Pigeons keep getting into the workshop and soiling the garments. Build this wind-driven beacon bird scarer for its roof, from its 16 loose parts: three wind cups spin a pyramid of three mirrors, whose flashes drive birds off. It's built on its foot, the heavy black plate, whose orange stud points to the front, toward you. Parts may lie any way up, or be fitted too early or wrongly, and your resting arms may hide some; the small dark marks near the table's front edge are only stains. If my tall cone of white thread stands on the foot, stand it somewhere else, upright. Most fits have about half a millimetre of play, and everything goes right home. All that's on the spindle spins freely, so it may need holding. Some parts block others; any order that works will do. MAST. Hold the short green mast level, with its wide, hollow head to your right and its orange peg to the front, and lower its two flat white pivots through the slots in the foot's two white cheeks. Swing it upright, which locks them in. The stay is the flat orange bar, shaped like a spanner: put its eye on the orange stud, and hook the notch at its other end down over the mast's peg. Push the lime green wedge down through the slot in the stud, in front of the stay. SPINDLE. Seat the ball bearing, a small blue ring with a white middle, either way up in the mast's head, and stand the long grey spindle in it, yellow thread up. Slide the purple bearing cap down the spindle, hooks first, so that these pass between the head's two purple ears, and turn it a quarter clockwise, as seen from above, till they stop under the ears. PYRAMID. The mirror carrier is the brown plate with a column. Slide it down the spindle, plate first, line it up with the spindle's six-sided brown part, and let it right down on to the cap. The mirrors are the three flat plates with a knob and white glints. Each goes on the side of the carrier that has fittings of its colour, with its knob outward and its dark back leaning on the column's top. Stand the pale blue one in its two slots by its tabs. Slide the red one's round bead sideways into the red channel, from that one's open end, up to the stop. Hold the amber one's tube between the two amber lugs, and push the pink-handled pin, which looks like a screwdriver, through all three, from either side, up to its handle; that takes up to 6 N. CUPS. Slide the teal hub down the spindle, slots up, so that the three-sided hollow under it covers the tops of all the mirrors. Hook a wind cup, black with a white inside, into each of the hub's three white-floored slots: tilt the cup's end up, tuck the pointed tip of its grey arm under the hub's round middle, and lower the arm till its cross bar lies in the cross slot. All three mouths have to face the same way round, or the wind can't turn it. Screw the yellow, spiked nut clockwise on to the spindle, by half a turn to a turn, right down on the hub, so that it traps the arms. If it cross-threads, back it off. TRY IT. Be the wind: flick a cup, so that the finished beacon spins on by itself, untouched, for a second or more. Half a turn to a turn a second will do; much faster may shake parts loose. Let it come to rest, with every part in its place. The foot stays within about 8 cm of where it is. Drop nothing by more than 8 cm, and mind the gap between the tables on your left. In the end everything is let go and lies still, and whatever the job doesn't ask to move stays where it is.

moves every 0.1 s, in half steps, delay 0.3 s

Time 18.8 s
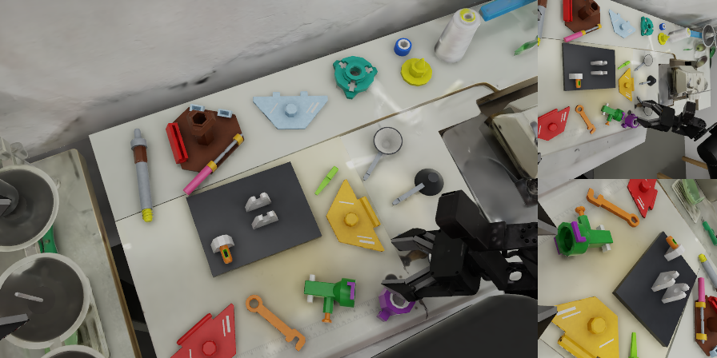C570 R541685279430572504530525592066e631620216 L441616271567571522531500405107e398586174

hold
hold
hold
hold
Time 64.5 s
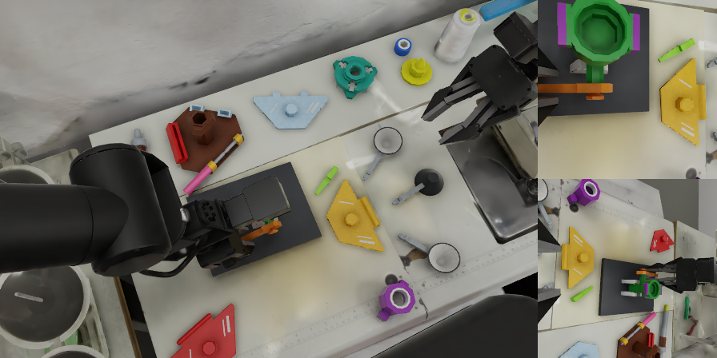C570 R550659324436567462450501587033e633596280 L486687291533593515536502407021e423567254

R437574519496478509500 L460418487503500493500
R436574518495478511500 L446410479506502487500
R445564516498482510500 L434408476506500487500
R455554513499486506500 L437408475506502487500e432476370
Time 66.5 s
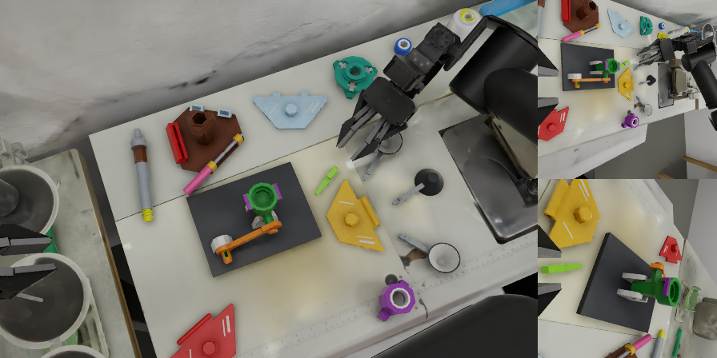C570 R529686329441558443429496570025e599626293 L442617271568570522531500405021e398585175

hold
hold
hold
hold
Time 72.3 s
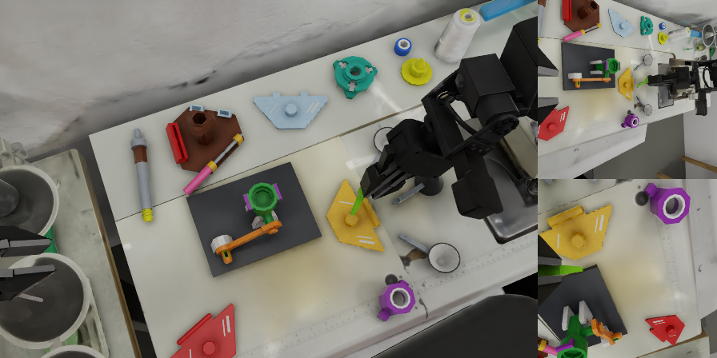C570 R532669304450584480417447483010e629604285 L442617271567571522531500405021e398586175

R461482464538448518491e483530504
R461482464537446516491e475536507
R456482466535446515491
R455484468536444513491
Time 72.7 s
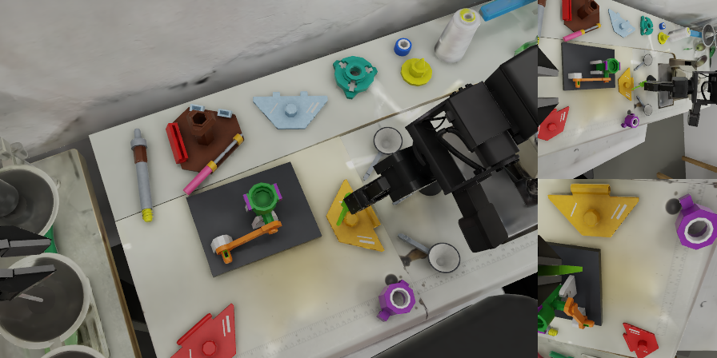C570 R526667299447583486435449444010e627606286 L442617271567571522531500405021e398586175

R442488473535444511491
R432494475533444510491
R419502476532444507491
R412508477531444505491
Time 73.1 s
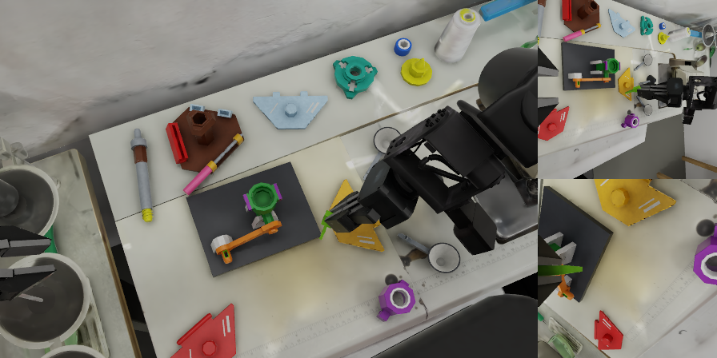C570 R515667292446583485472466410010e615616290 L442617271567571522531500405021e398586175

R398512478530444502491e385496564
R395516481529444497491e382468571
R411520490528452497491
R426516490522460499491
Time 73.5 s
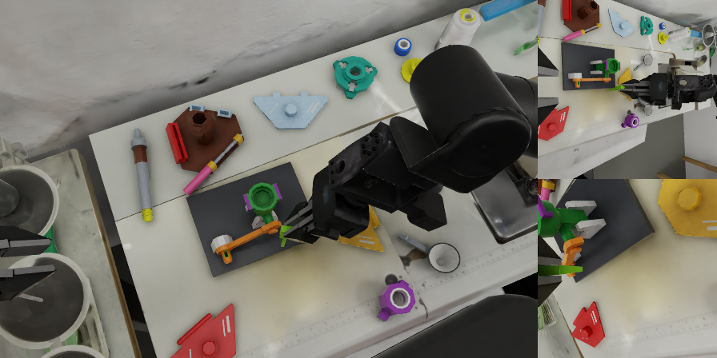C570 R496670288450585482511486402010e596619299 L442617271567571522531500405021e398586175

R452512495514474497491
R468508497510484498491e457462525
R485504500505492498491e478472516
R498500506
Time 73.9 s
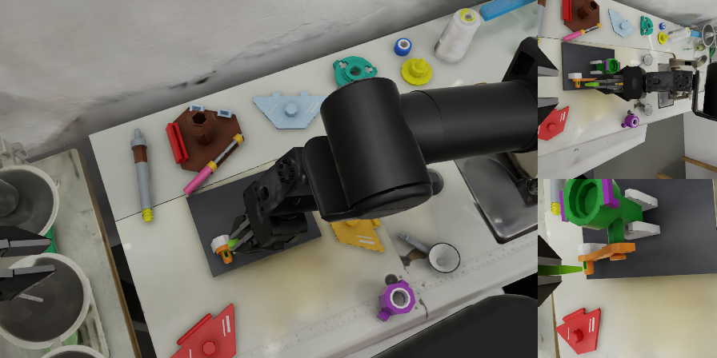C570 R482673286455588482534498406010e581614307 L442617271567571522531500405021e398586175

hold
hold
hold
hold
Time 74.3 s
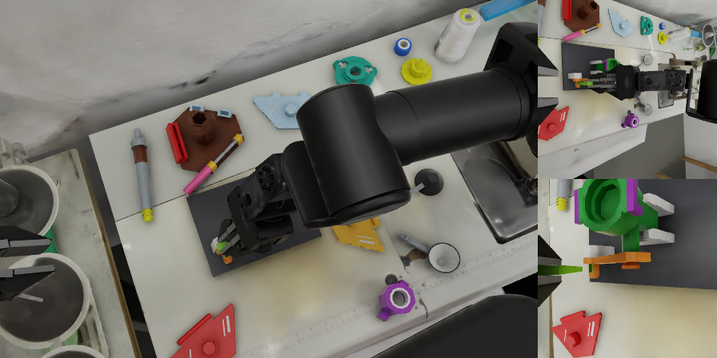C570 R481673286456588483536500407010e577612309 L442617271567571522531500405021e398586175

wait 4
R500504500
R500506500
R500506500
R498504499
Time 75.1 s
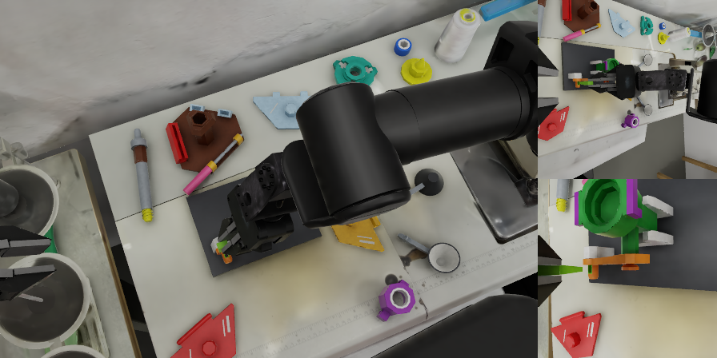C570 R481674287457588483537500407010e577611309 L442617271567571522531500405021e398586175

R500506500e499488506
R501506498e499486506
R500504504
R499504502
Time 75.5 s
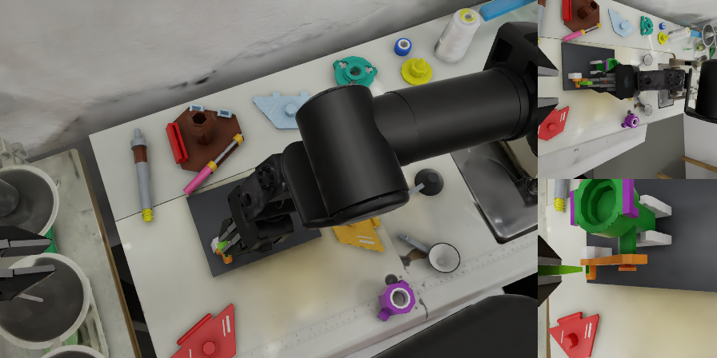C570 R481675286456588482537499407010e577611309 L442617271567571522531500405021e398586175

hold
R497504501
R497506501
R500506500
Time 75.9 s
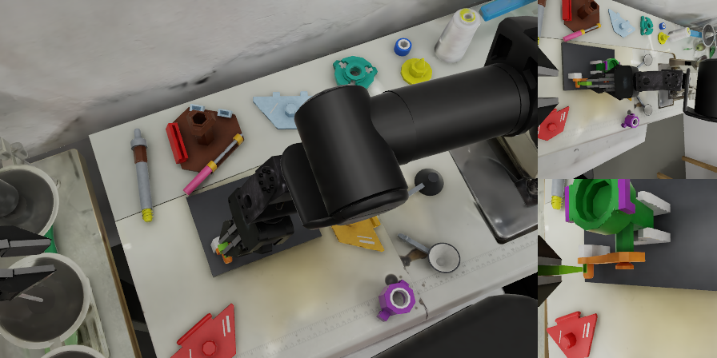C570 R481675286457588483537500407010e577610309 L442617271567571522531500405021e398586175

R499504497
R499506497e497492503
R501506498e498492504
R501504503
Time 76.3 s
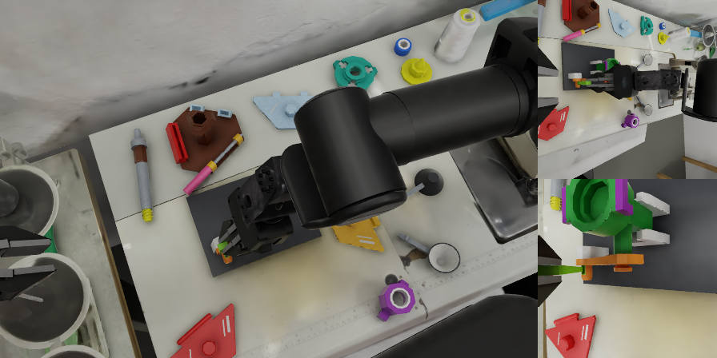C570 R481676287456588483537500407010e577610310 L442617271567571522531500405021e398586175

R501506503
R501508503
R501510503
R504510502
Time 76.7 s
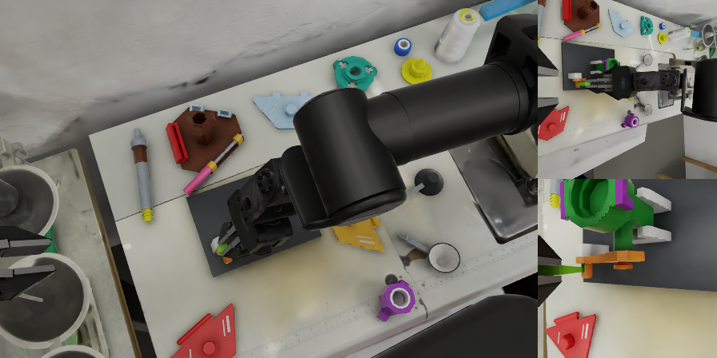C570 R481677286456588482537500407010e577609310 L442617271567571522531500405021e398586175

R500500500
hold
hold
hold
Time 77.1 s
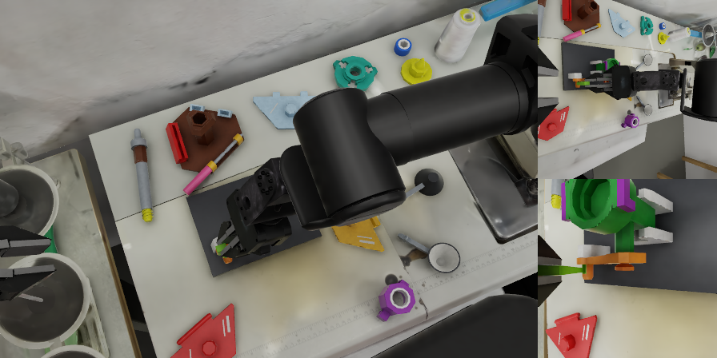C570 R480677286456588483537500407010e577609310 L442617271567571522531500405021e398586175

hold
R504502502
R506502502
R506502502
R504504502
R502506501
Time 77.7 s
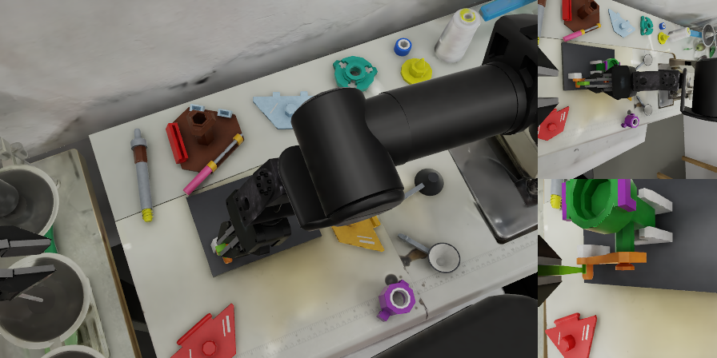C570 R481677286456588483537500407010e577609310 L442617271567571522531500405021e398586175

R502506501
R502508501
R504510502
R504512502
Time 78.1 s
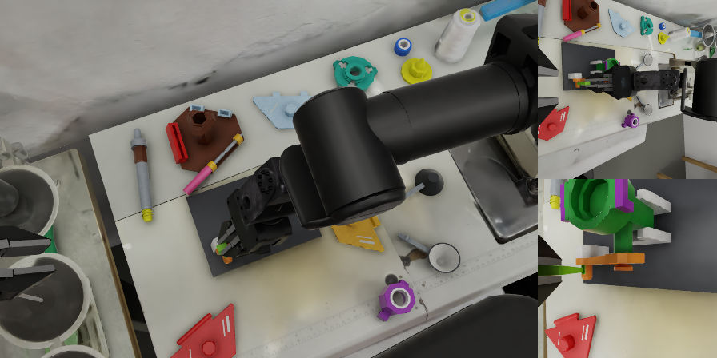C570 R481677287456588483537500407010e577609310 L442617271567571522531500405021e398586175

R500500500
hold
hold
hold
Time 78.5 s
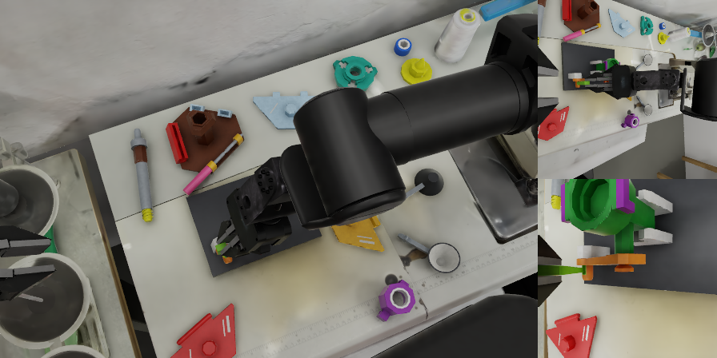C570 R480677287456588483537500407010e577609310 L442617271567571522531500405021e398586175

hold
R502496501
R502490501
R498490499
R494490499
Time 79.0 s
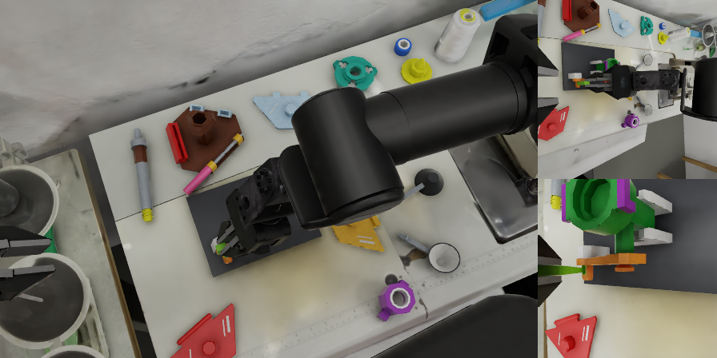C570 R481677287457589483536499407010e577609310 L442617271567571522531500405021e398586175

R494492499
R494494498
R494494498
R496496498
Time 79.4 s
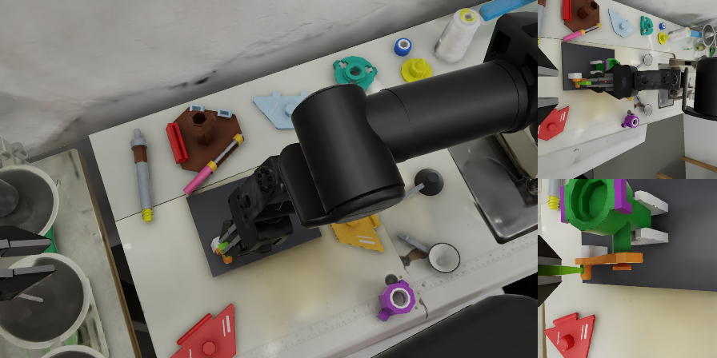C570 R481676287457589483536500407010e577609310 L442617271567571522531500405021e398586175

R496496498
R498498499
hold
hold
hold
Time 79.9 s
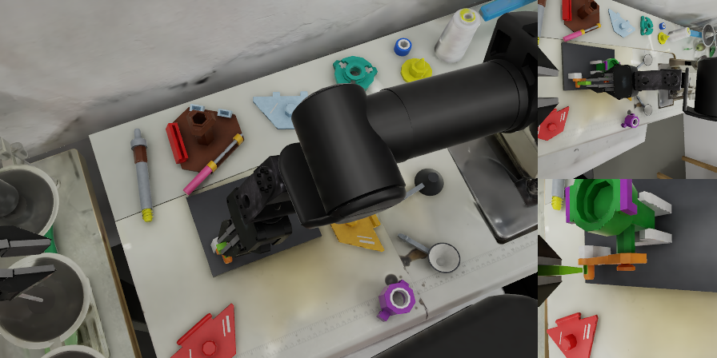C570 R481676287457588483536500407010e577609310 L442617271567571522531500405021e398586175

R502502501
R502504501501500503490
R504506502
R507508499
R505508498
R505508498
R503508499
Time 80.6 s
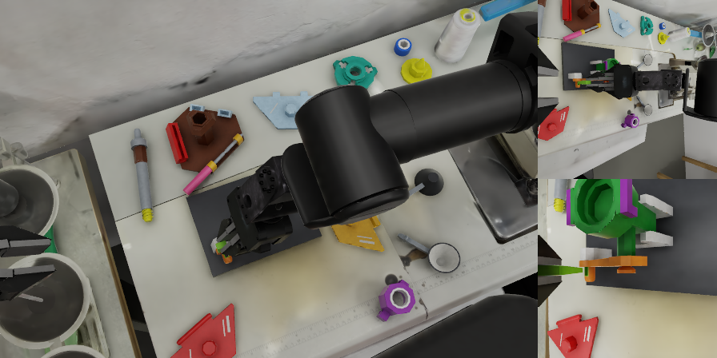C570 R481676287455588483537501407010e578609310 L442617271567571522531500405021e398586175

R503508499
R503508499
R503510499
R503510499
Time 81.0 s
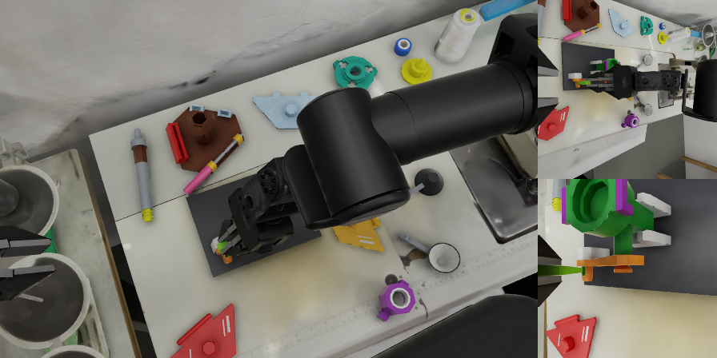C570 R481676287455588483537501407010e578609310 L442617271567571522531500405021e398586175

R504510500
R504512500
R504514500
R506516501
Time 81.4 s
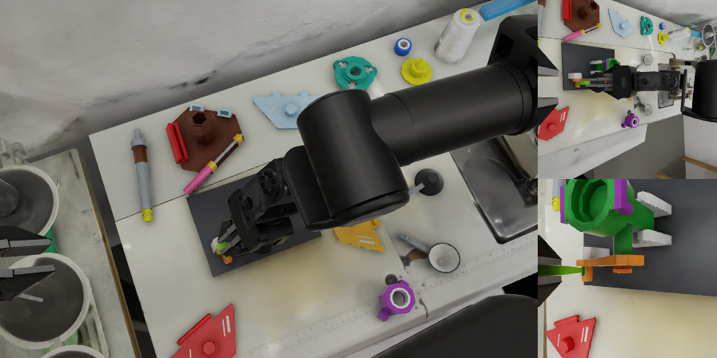C570 R481677287455588483537502407010e578609310 L442617271567571522531500405021e398586175

R500500500500500500490
R500500500
hold
hold
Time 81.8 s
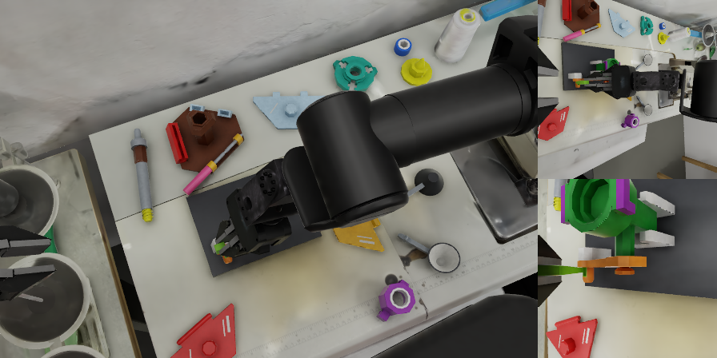C570 R480677287454587483537502407010e578609310 L442617271567571522531500405021e398586175

hold
R504502502
R506502502
R506502502501502498490
R508502501
R508502501502502496490
R509504500
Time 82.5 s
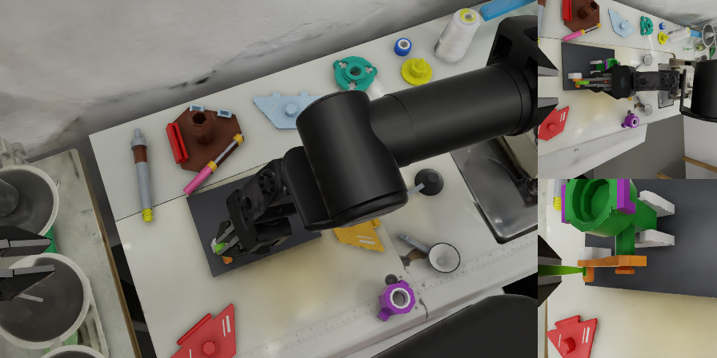C570 R480677287454587483537502407010e578609310 L442617271567571522531500405021e398586175

R504506500
R503508499
R504508500
R504510500
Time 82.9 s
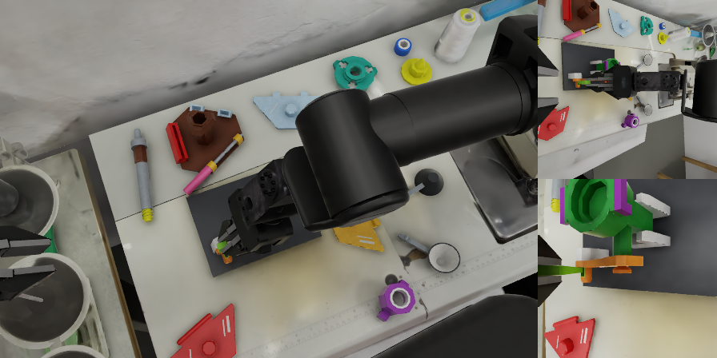C570 R481677287455588485536502407010e578609310 L442617271567571522531500405021e398586175

R504512500
R500500500
R500500500500500500490
hold
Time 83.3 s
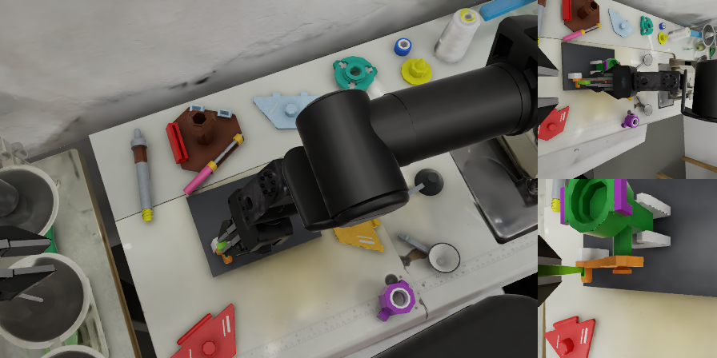C570 R481677287455588484536502407010e578609310 L442617271567571522531500405021e398586175

hold
hold
R502496501
R502490501
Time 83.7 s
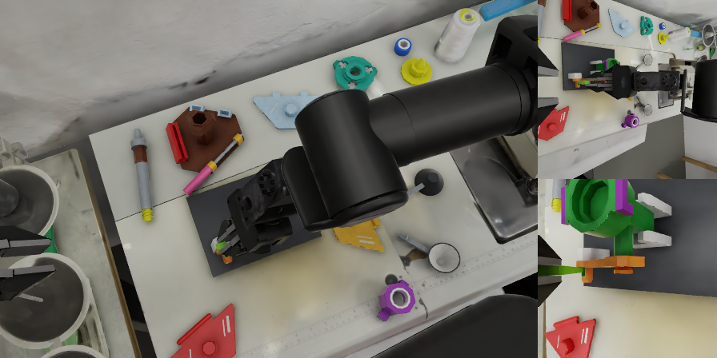C570 R481677287455588484536502407010e578609310 L442617271567571522531500405021e398586175

R500490500
R497492501
hold
hold
hold
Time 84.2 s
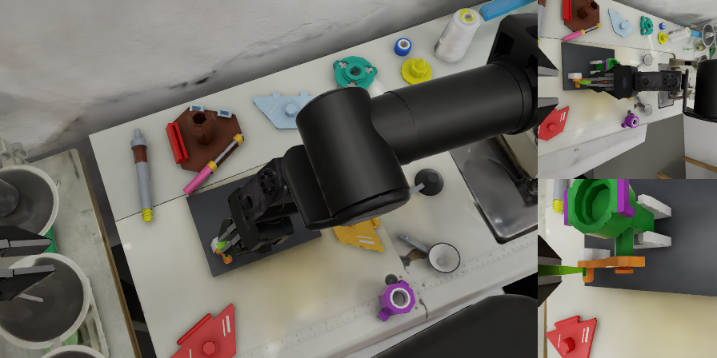C570 R481676287455588484536502407010e578609310 L442617271567571522531500405021e398586175

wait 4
R501502498
R503504499
R503506497
R505506498
R505508498
R505508498
R503506497
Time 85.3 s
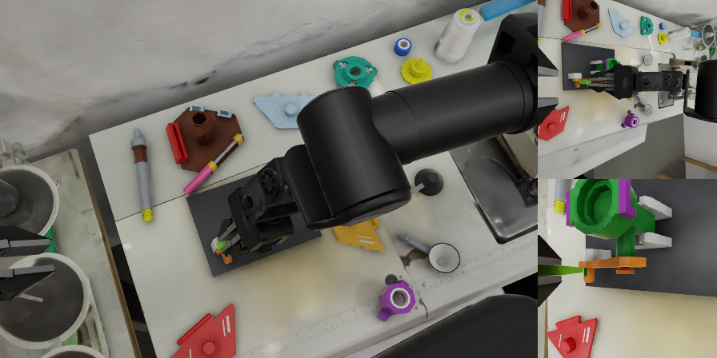C570 R481676287455588485536502407010e578609310 L442617271567571522531500405021e398586175

R502506496
R502508496
R502510496
R501510498
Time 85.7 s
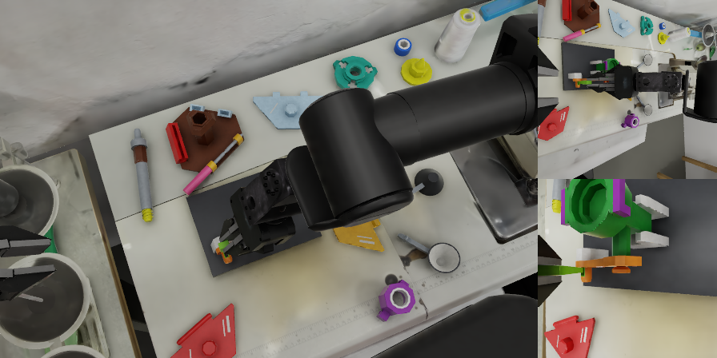C570 R481676287455588485536503407010e579609310 L442617271567571522531500405021e398586175

R501508498
R503510499
R503510499
R503510499
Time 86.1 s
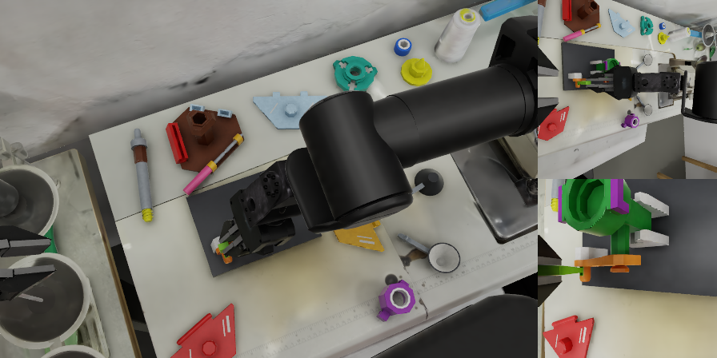C570 R481677287454588485536503407010e579609310 L442617271567571522531500405021e398586175

R503510499
R503510499
R503510499
R503510499
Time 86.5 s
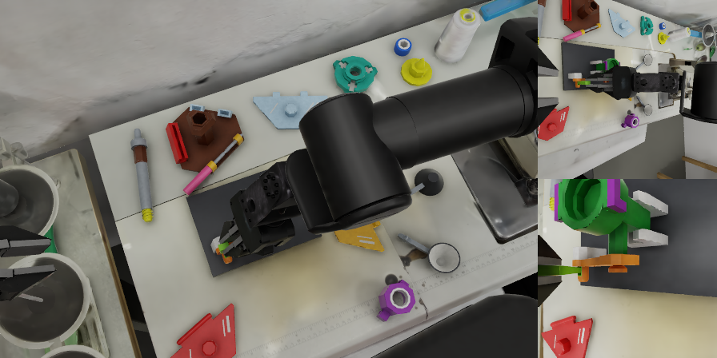C570 R481678287454588485536503407010e579610309 L442617271567571522531500405021e398586175

R503510499
R503510499
R503510499
R503512499
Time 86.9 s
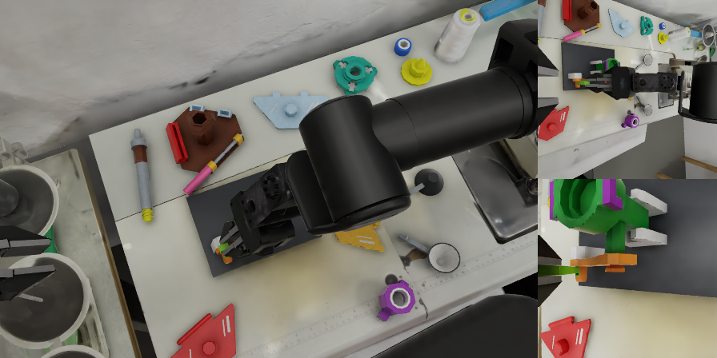C570 R481679287454588485536503407010e579610309 L442617271567571522531500405021e398586175

R503512499
R503510499
R503510499
R503512499
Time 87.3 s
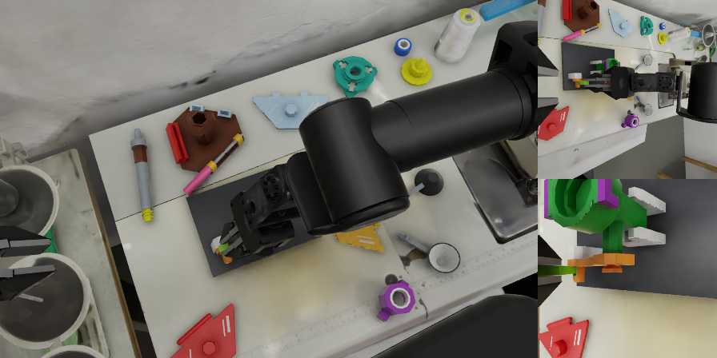C570 R481680287454588485536503407010e579610309 L442617271567571522531500405021e398586175

R503512499
R501510498
R503510499
R503510499
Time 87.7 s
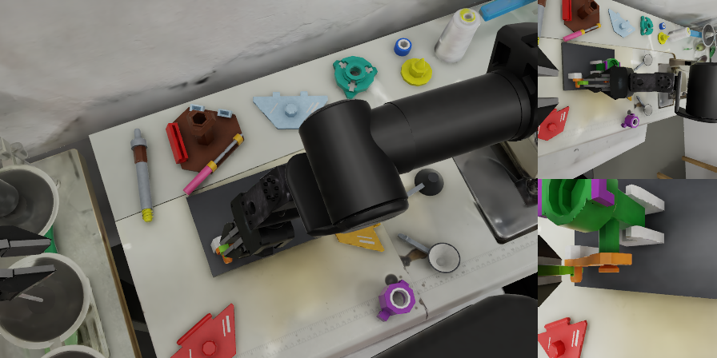C570 R481681287454588485536503407010e579610309 L442617271567571522531500405021e398586175

R503510499
R503510499
R503510499
R502510501
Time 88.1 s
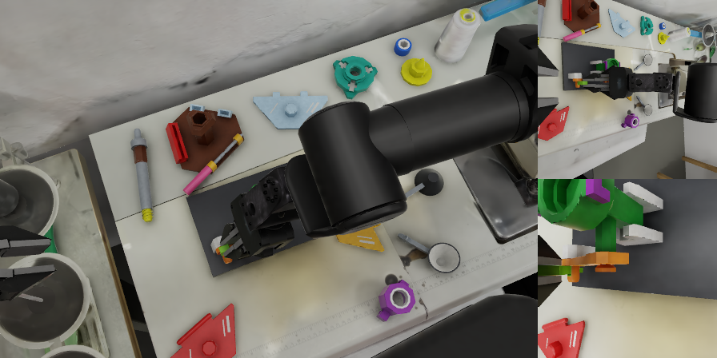C570 R481682287454588485536503407010e579611309 L442617271567571522531500405021e398586175

R502510501
R502510501
R502512501
R502512501
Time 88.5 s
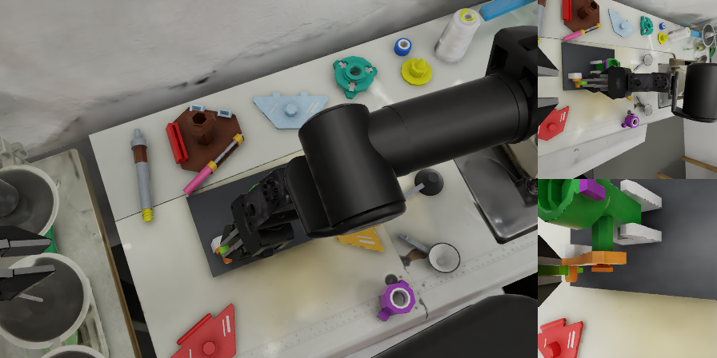C570 R481683287455588484536502407010e579611309 L442617271567571522531500405021e398586175

R502510501
R502510501
R502510501
R502508501
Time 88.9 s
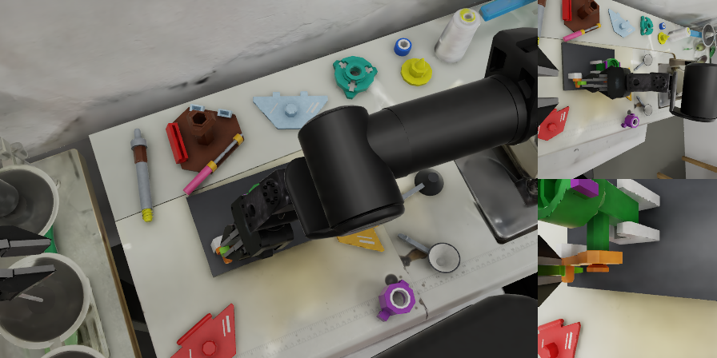C570 R481684287455588484536502407010e579611309 L442617271567571522531500405021e398586175

R502506501
R503506499
R503506499
R502506501
R502506501
R503506499
R503506499
R502506501501502498514
R502506501501502498514
R503506499498500499511
hold
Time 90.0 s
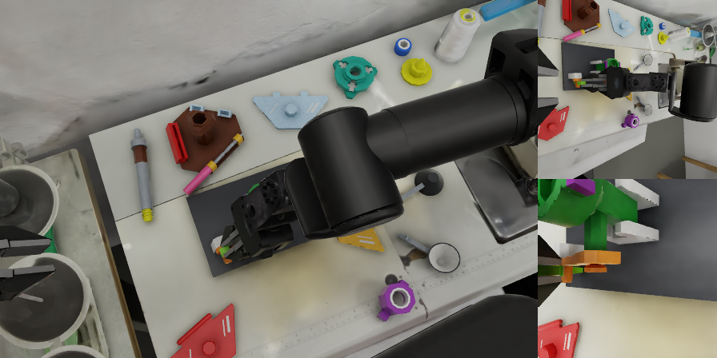C570 R481684287455588485536503407011e579612308 L442617271567571522531500405021e398586175

hold
hold
hold
R508482501503502497500
